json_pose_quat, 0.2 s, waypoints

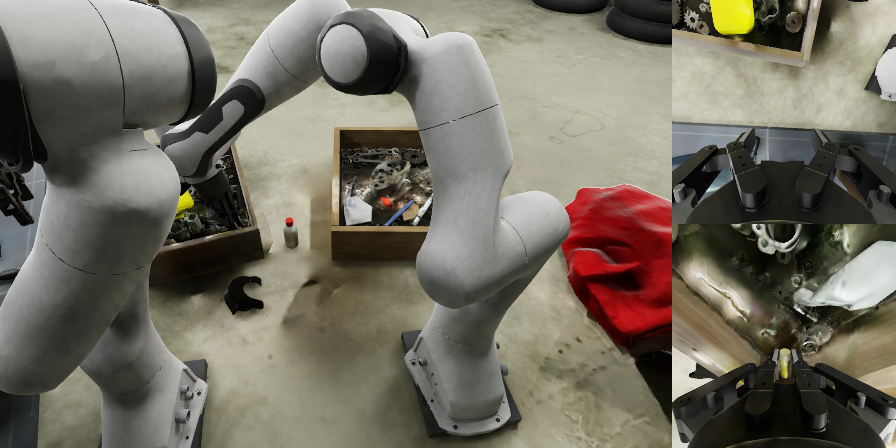R 377 141 87, -17 -29 -94, 90 -43 -3, 13. L 292 503 273, 0 0 -100, -94 -34 -1, 70. Camera -356 -4 794, 70 -10 -71, -14 -99 0
{"right": {"position": [0.377, 0.141, 0.087], "rotation": [0.079, 0.832, 0.528, -0.150], "gripper": 0.013}, "left": {"position": [0.292, 0.503, 0.273], "rotation": [0.003, -0.819, 0.573, 0.000], "gripper": 0.070}}

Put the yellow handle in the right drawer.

{"right": {"position": [0.378, 0.140, 0.090], "rotation": [0.082, 0.833, 0.525, -0.152], "gripper": 0.000}, "left": {"rotation": [0.004, -0.819, 0.574, 0.000]}}
